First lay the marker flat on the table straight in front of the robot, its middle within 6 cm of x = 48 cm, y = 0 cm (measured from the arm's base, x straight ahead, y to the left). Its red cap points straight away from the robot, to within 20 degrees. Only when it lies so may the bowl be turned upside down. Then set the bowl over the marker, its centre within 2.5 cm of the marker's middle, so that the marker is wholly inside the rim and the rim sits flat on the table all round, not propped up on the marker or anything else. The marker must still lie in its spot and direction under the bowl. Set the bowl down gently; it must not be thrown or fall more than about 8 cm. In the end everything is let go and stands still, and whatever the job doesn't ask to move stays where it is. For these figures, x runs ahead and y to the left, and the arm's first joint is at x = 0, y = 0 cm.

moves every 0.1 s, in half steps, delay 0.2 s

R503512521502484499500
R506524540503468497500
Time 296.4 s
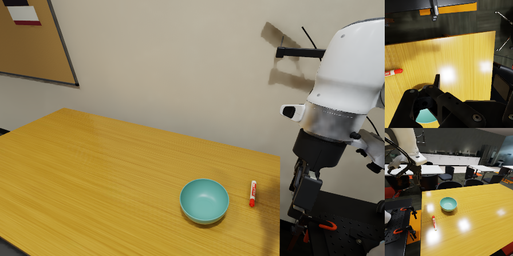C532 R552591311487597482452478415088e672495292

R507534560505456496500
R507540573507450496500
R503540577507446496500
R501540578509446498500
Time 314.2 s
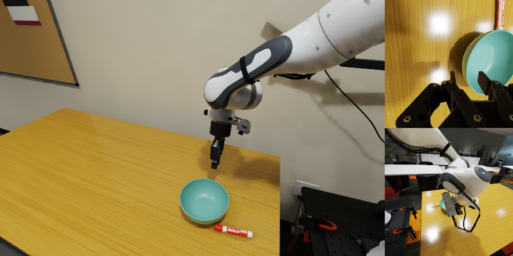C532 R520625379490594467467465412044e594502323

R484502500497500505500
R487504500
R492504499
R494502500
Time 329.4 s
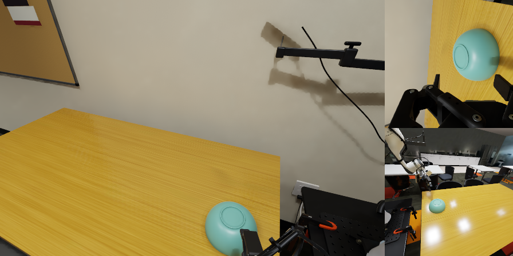C532 R529619306508546588497589454088e599500277

hold
hold
hold
hold
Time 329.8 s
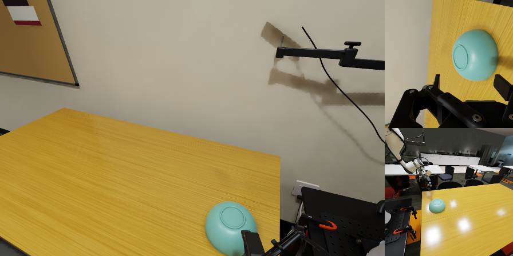C532 R529618305508547588497588454088e600500277

hold
hold
hold
hold
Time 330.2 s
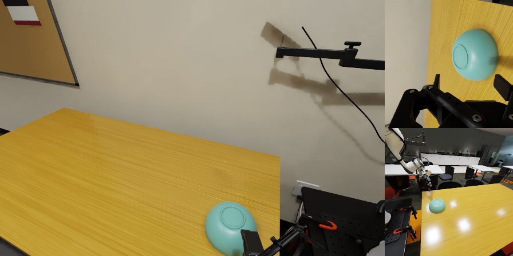C532 R529619305508547588496588453088e600500277

hold
hold
hold
hold
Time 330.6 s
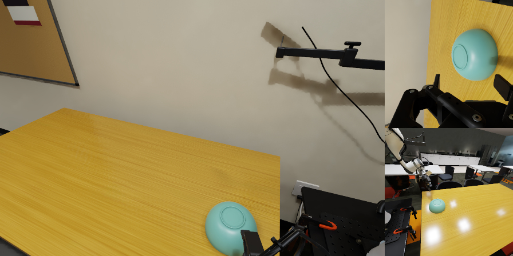C532 R529619305508547588496588453088e600500277

hold
hold
hold
hold
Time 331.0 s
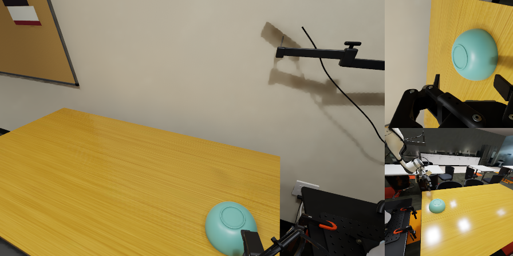C532 R529619305508547588496588453088e600500277

hold
hold
hold
hold
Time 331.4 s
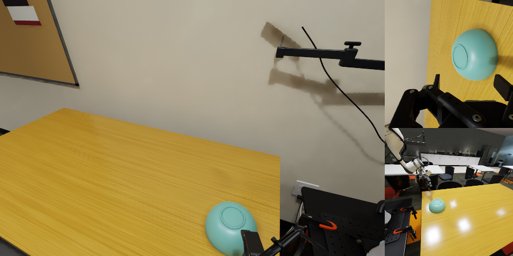C532 R529619305508547588496588453088e600500277

done
